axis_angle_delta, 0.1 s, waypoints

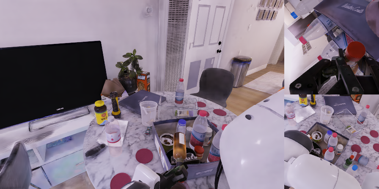R 406 310 152, -3 -96 -27, 61 20 -77, 27. Camera 280 617 600, 63 -63 -46, -71 -70 -2

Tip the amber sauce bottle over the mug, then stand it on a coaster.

position: -0.2 0.4 0.3; rotation: -0.40 0.77 0.49 2.6; gripper: 0.0
